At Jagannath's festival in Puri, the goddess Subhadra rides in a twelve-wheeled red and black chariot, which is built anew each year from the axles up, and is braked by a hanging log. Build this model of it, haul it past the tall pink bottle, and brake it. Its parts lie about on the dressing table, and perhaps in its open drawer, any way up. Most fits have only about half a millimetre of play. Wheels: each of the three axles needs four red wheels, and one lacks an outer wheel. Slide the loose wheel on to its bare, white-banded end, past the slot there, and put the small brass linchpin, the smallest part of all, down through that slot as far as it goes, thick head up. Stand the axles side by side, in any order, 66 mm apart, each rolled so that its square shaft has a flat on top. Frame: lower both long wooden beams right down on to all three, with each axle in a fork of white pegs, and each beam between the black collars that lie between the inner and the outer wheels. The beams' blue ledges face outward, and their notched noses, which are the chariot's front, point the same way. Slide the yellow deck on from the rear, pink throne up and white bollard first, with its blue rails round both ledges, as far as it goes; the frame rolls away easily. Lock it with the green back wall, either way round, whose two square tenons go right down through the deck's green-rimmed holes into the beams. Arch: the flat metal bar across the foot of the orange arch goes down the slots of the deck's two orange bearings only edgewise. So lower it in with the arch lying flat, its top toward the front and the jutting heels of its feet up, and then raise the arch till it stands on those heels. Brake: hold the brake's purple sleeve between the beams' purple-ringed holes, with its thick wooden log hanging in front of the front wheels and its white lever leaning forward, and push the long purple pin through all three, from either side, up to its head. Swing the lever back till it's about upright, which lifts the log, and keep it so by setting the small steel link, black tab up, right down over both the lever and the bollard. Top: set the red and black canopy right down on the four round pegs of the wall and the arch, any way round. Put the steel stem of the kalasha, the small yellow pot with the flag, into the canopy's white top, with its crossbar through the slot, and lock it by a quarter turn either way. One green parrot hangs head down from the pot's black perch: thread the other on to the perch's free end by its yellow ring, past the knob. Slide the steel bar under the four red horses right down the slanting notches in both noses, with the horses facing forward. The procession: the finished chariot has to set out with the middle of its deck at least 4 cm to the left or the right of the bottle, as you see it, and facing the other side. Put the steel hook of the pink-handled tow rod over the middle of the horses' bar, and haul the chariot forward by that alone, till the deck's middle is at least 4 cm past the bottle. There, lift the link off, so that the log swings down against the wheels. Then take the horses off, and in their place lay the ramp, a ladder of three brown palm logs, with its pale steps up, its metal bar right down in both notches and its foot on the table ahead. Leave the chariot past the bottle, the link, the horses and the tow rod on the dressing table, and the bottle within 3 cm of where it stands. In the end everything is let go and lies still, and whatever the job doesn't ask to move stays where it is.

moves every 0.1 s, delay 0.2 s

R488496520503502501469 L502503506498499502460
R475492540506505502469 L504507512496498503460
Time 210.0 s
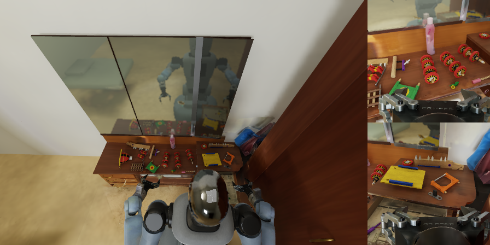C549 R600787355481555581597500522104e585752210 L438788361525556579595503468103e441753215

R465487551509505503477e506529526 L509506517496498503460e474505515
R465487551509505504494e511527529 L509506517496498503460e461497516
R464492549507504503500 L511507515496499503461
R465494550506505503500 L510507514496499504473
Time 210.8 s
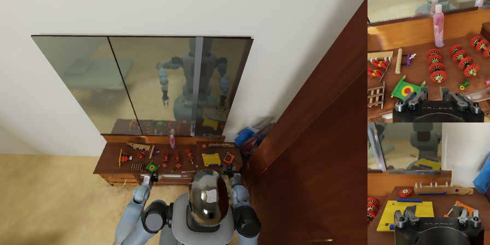C549 R579784390494542590600503505073e585774234 L441794372512567574597509476023e405742231

R483509524498502499500 L506510515495498504500e465485554
R482509524498502500500 L506508516495499504500e471487555
R484510523497503500500e520505541 L506509515495498504500
R484511523497503500500 L505508516496498504500
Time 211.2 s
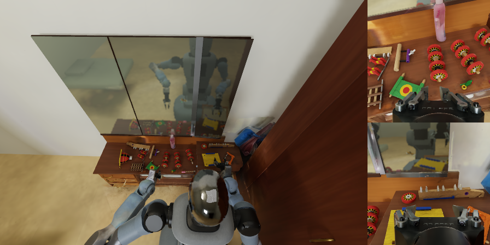C549 R570787402498544590600504500073e594780251 L443797378506572569597512478023e389736251

R484510524497503500500 L507508516496498504500e489497550
R483512523496503500500e506504543 L505507517496498504500e491496551
R479517532494505499500e503504559 L506506518496498504500
R474524540491507499500 L505507518496498504500
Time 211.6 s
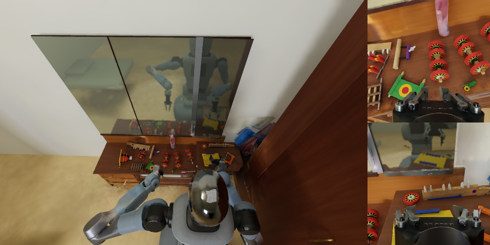C549 R564791411503549587600505494073e596783268 L445801383500577563597516481023e384735270

R469526545491506500500 L507507518496498504500e502502544
R470527545490506500500e466500566 L505507518496498504500e503500544
R477525536491506499500e474495555 L505506518496498504500
R482517530494505499500 L505507518496497504500
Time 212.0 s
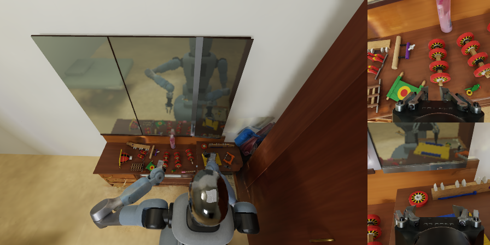C549 R553800426511559580599503485073e590784291 L447805389494581558597519483023e384737287

R488515521495504499500 L506508518496497504500
R490512516496503500500e495491528 L505507518496498504500
R494508511497502500500e507490523 L505509520495497505500e514498543
R499503508 L505510523494496506500
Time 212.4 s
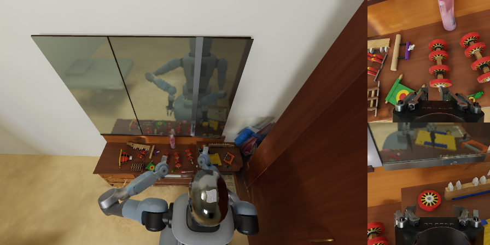C549 R545807436516565574598501478073e580782307 L449808395487584552596523486023e388739303

R499502504 L507511526494496506500
Re514493510 L507511526494496506500e524497546
Re519490513 L506512526493496507500e526492547
R503497502 L505511528493496507500
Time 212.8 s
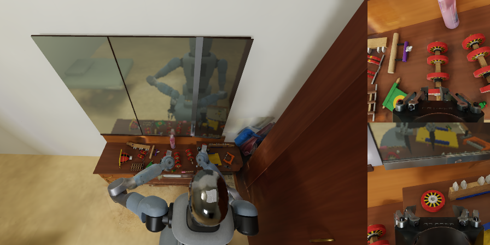C549 R544809439517567572597501477073e582780313 L452813403478588543595529489023e395740319

L504510525494496506500
Re514491510 L502509520495496505500e523491530
Re520487514 L500506513497497504500e515487523
R503497502 L499503509498498503500
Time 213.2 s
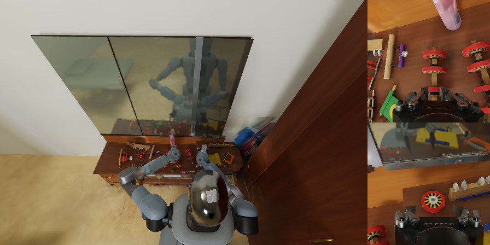C549 R544809439517567572597501477073e586778316 L455817412469589533593535490023e405738335

L499501504
R500502499e509494506
R501502499e509494506
R503500500
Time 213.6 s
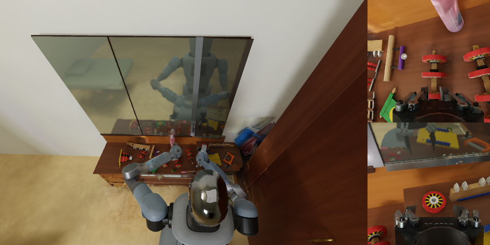C549 R544809439517567573597500477073e590775318 L455818415466589530592538492023e409736341

hold
hold
hold
hold
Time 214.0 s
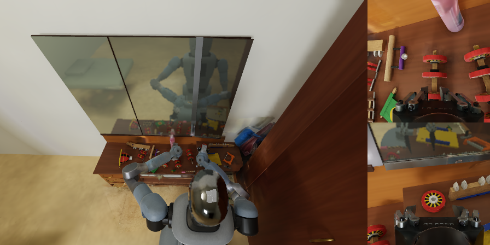C549 R544809439517567573597500477073e592774319 L455818415466589529592538492023e409736341

hold
hold
R501506506 L498508502
R503512513 L497515505
R505515515e505490514 L495518504500501500500e500493504
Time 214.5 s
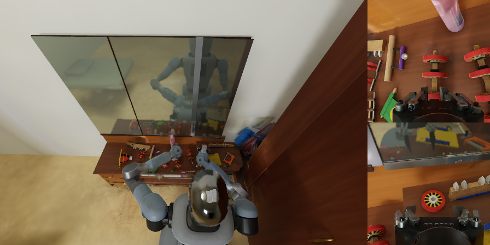C549 R544809439517567573597500477073e592774320 L455819416466589530592538492023e409735341

R504515514e507488516 L494518503e500488506
R505513515 L491513506
R505514514 L491513506
R503510509 L496510503
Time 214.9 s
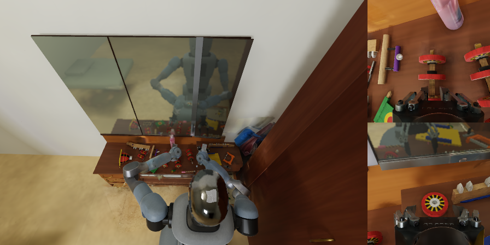C549 R545814445517567573597501477073e594771324 L454825417467589530592538490023e410734343

R501505504e504492509 L498507500e502484509
R499501502500500500460e505493507 L500503500500500500477e501483509
R502499502500500499460 L497498504501500501477
R501501500500500500460 L499499502500500500487
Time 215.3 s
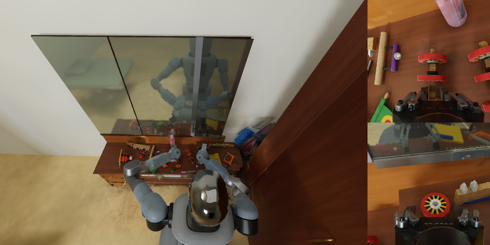C549 R546818448517567572597501477068e594769327 L452829418467590530592538490018e410732344

R500501500500500500460 L500500500500500500489
R500501500500500500460 L501500500500500500489
R500501500500500500460 L501500500500500500489
R500490500 L501494500
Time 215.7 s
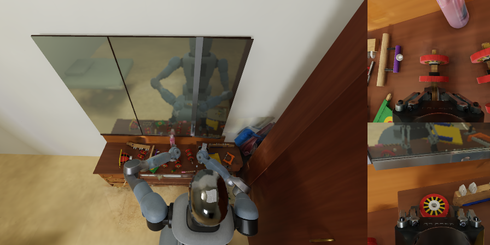C549 R546817448517567573597500477059e595768328 L452829419466589530592538491012e410730345

R500478500 L500488500
R499476501 L500490501
R499482502 L501495502e500480508
R500490500e507491507 Le502477510
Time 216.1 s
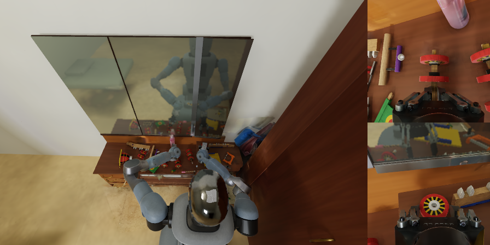C549 R546813448517567572597500476059e595767328 L452826419466589529592538491012e410728345

R500491500e508490509 L499496503
R501489502 L499498501
R499491501 Le502484507
R500493500 Le504478509
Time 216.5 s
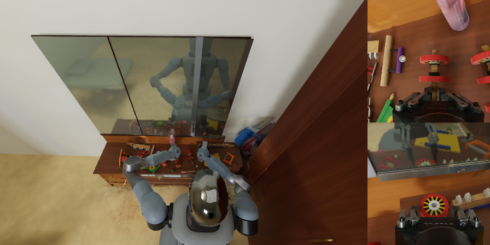C549 R546809448517567572597500476059e597765330 L452826419466589530592538491012e411723348

R500493500 L499497502
R500496501e505493505
R500497501e504493505
R502497501
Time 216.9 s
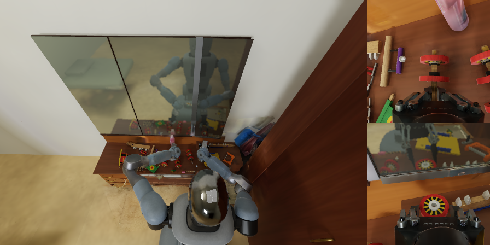C549 R546807448517567572597501477059e597764331 L452825419466589530592538490012e411719350

hold
hold
hold
hold
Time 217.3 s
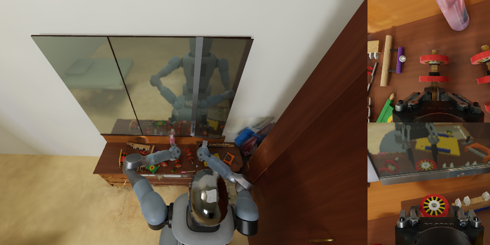C549 R546806448517567573597500477059e599763332 L452825419466589530592538491012e411718350

hold
hold
R499492499500502510490 L508491497500495492490
R498484497501504521490 L517482494501491484490
R501478498502504525490 L519484497502490482490
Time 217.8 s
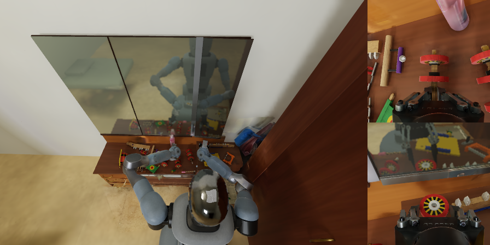C549 R546806448516567572597503476059e599763331 L453825418467590529593536492012e411718349

R499480496501504524490 L521495496501490482490e485495489
R499480496501504524490 L517507494500491485490e491500492
R498479496502504525490 L510512496500493489490
R502480496502505525490e504513475 L507514495499495492490
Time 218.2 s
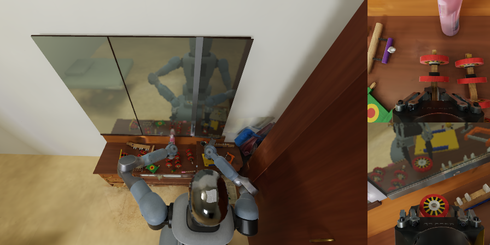C549 R545798447496569572589535471059e605765325 L461822417487595527599512506012e405716345

R500480495501505525490e500515475 L505512496500496493490
R500481494501504525490 L501510499500497496490
R500480495502504524490 L498511500
R504482493503505524490 L499507501
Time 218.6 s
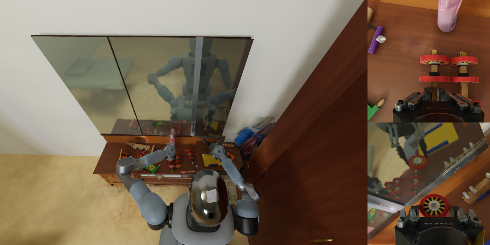C549 R545790445476563574569565467059e607769316 L465826415496596527599500512012e403718343

R503482491503505524490 L498503500
R507485484505506523490 L498501500
R509484481507507523490e490519452 L498501501
R511497475507506514490e492516450 L498501501
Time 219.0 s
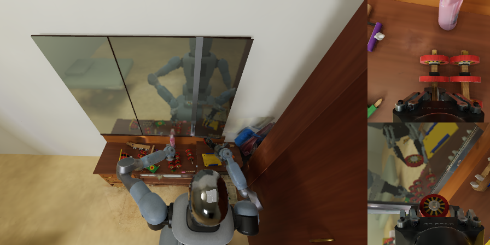C549 R545782442461549578540585466059e608774304 L465828415497596527599500513012e403719343

R512503474508506505490 L498502500
R512505474508506501490 L498501500
R511504475507505500490
R512507474507505497490
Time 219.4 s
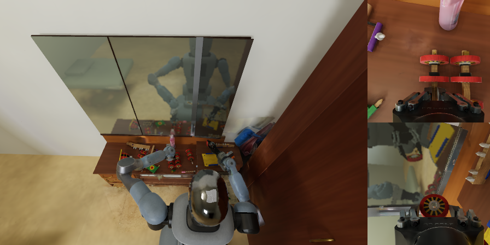C549 R550780433461533586522594474059e606779286 L465828415497596527599500513012e403719343

R513510473508505495490
R510511476507504495490
R509509481505503496490
R506505487504502498490
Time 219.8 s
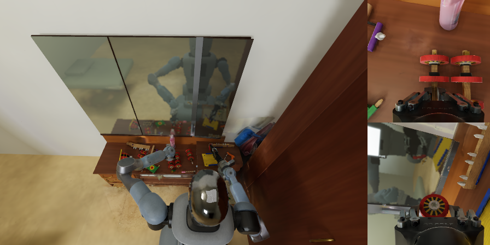C549 R555782423469524592525595483059e607778270 L464828415497596527599500513012e403719343

R504504491502502498490e495500487
R502502496e495501493
hold
hold
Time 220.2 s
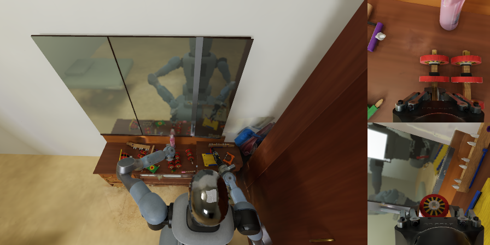C549 R557784419472521594528595487059e607777263 L464828415497596527599500513012e403719343

hold
hold
L500500500500500500514
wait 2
L500500500500500500492
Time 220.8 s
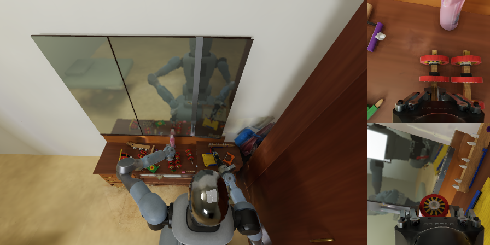C549 R557784418473521594528595487059e607778263 L464828415497596527599500513017e403719343

L500500500500500500489
L500500500500500500492
hold
hold
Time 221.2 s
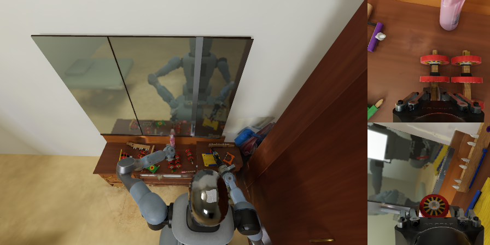C549 R557784418473521594528595487059e607778262 L464828415497596527599500513015e403719343

hold
hold
L500500500500500500511
L500500500500500500511
L500500500500500500508
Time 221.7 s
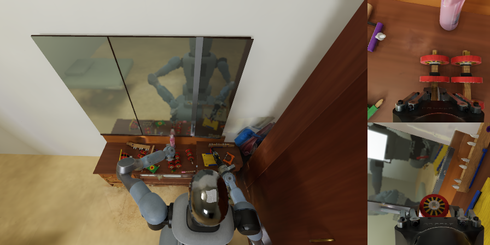C549 R557784418473521594528595487059e607778262 L464828415497596527599500513015e403719343

hold
hold
hold
hold
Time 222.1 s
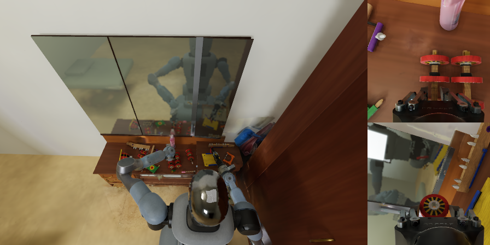C549 R557784418473521594528595487059e607778262 L464828415497596527599500513024e403718342

L501485496
L501470492
L511462493501500499506
L519463495501500499506
L537473503500498499500
L552480511500497500500e532510526
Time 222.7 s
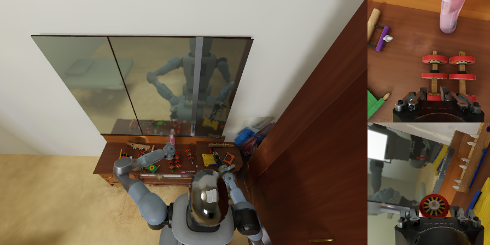C549 R557784418473521594528595487059e607778262 L465818413496596526599500514027e402716342

L560489514500497500500e542516531
L557497514500496499500
L554507513500496500500
L554512513500496500500
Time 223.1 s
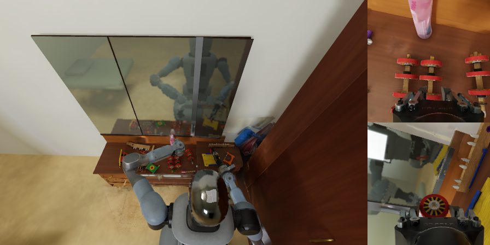C549 R557784418473521594528595487059e607778262 L485810417495596527598500518030e414718351

L543515509499497500500
L532513508499497500500
L521511507499497500500
L519509504
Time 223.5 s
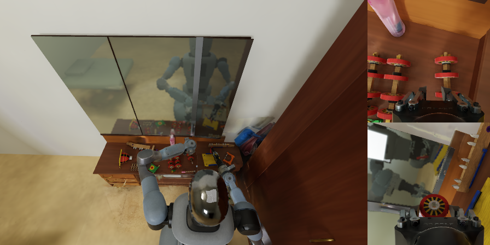C549 R557784418473521594528595487059e607778262 L505814422494596527597500522030e431722360

L512506502
L509504501500499500500
L504502500
L502502499
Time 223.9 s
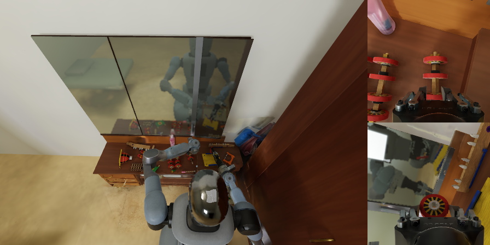C549 R557784418473521594528595487059e607778262 L511817424494596526597500524030e439724362

hold
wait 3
L501508501
L501516502
L499519502
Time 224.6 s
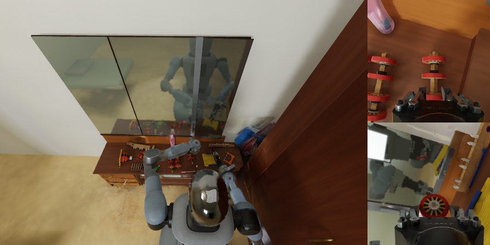C549 R557784418473521594528595487059e607778262 L512818425494596526597500525030e440725362

L498519502
L498517504
L498517503
L498511502
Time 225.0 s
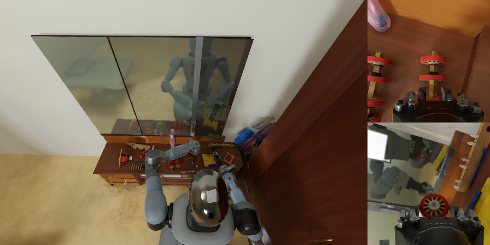C549 R557784418473521594528595487059e607778262 L512824426494596526597499525030e442727362

L499507500
L498503500500500501491
L496502498499500501491
L493501498499500500494
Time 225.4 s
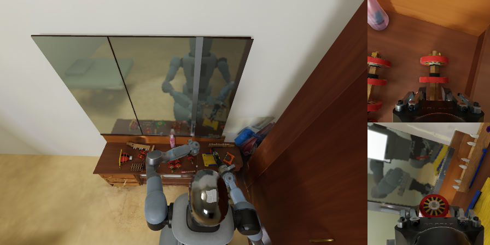C549 R557784418473521594528595487059e607778262 L512828427493596526597500525029e443729362

L492500498
L492500497
L495500496
L494500496
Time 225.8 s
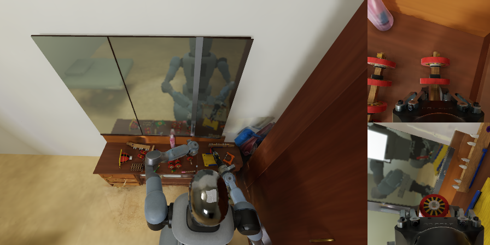C549 R557784418473521594528595487059e607778262 L509829427493596526597500526021e441729361

L493500497
L496500497500500500479
L499500498500500500479
L501500498500501500487
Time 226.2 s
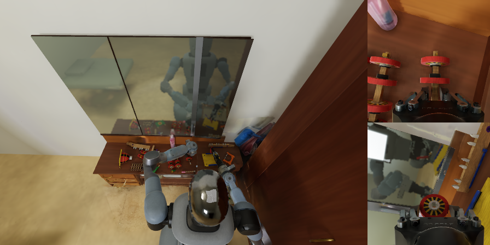C549 R557784418473521594528595487059e607778262 L506828426493596525597500526017e439729361

L500500499500501500489
L500500499500500500489
L500500499500500500489
L501489499
L500478499
L501469502
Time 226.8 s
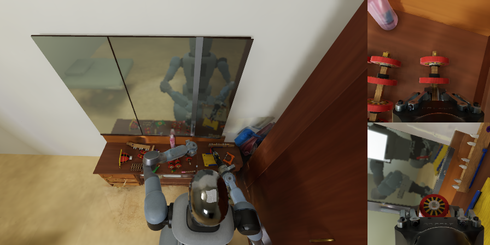C549 R557784418473521594528595487059e607778262 L506828425493596525597500526012e438728361

L502468503
L502480502e497497500
L502491502e499502499
hold
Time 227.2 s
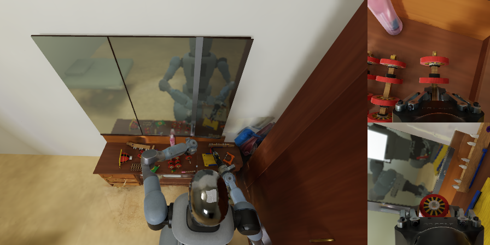C549 R557784418473521594528595487059e607778262 L506819425493596525597501526012e436725361

hold
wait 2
R480506506 L499490505501491494490
R459512512 L497481509502482488490
R445516515 L496476512502479486490
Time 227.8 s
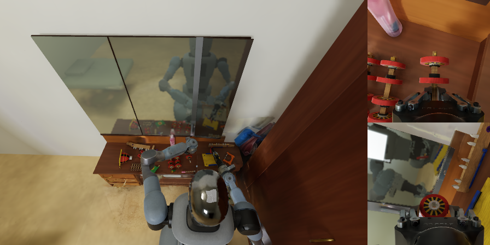C549 R556784419473521594528595487059e605778263 L506817425494596526596499528012e435725361

R447516516 L498477511502479485490
R457514513 L500481511502479485490e483514487
R466512510 L498484511502479485490e484519486
R477509508 L499489509502479485490
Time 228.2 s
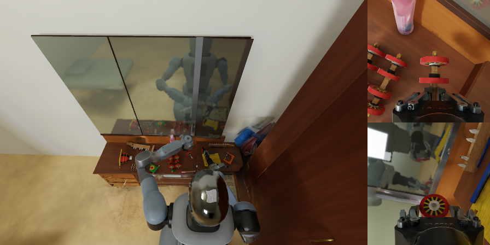C549 R537789424473520594528595488059e594784271 L504808430504596529582480554012e427726357

R480507506 L498491510502479485490
R488505504e507499512 L498496510502479485490
R492504502e513497512 L497499510502479485490e495533480
R497503501 L497502507501483488490e500536481
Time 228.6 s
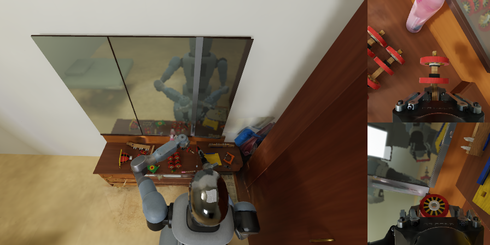C549 R527792427473520594527595487059e589786276 L503803435514592535555463575012e422733352

R498502500 L500503503500486490490
L502500504501490492490
Re512496506 L502499504501492494490
Re514496508 L500500502500494496490e506518491
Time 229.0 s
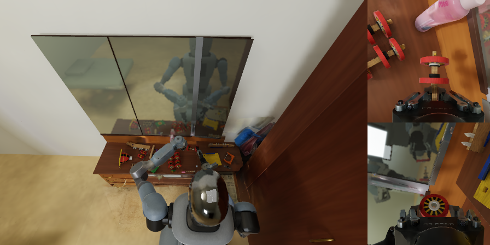C549 R526793427473520594528595487059e591785278 L501804438520589541530454584012e421743345

L500500501500497498490e508519491
L503501499
L502500499
hold
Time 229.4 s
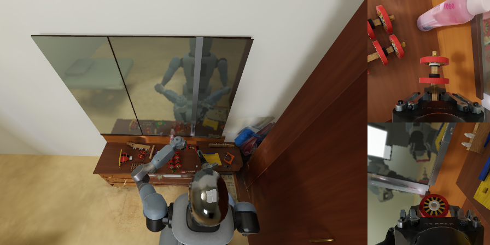C549 R526793427473520594528595487059e594784280 L501804440520588543522453585012e423749343

hold
hold
hold
hold
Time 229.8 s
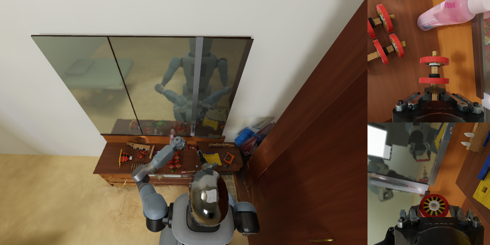C549 R526793427473521594528595487059e594784280 L501804439521588543522453585012e423749342

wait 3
R499501501
R497502501
R496502502501501501490
R495501502
R494502502e503499507
R494501503e506498509
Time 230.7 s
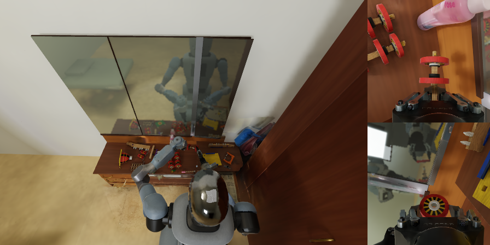C549 R525794428473520594527595487059e594784281 L502804439521588543522453585012e423749342

R495500502
R495500502
R495501502
R495500502
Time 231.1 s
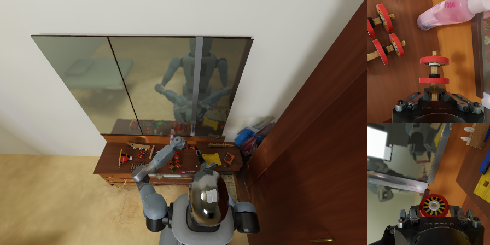C549 R523795428474520594527595487059e594784283 L502804439521588543522453585012e423749342

R495500502e504498507
R494500503e504498509
R496500502
R495501502
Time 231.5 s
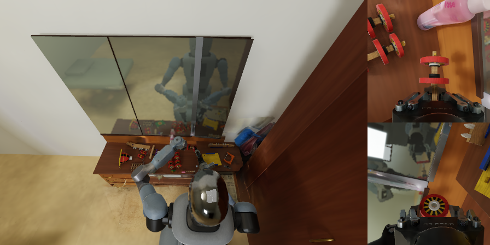C549 R521795429474520594527595487059e594784285 L502804439521588543522453585012e423749342

R494501502
R494501502
R494501502e503498508
R493501503e503498510
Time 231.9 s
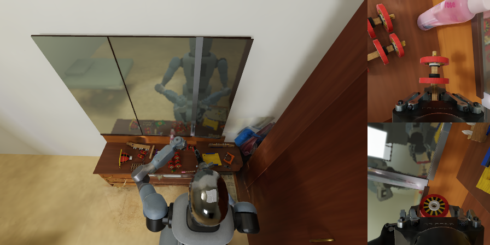C549 R520796430474520594527595487059e594784287 L501804439521588543522453585012e423749342

R494501502
R495501502
R494501503
R494501502
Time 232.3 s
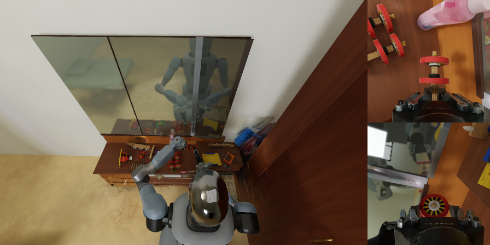C549 R518797431474520594527595487059e594783289 L501804439521588543522453585012e423749342

R494501502e502498508
R494501503e503498510
R494501503
R497500501
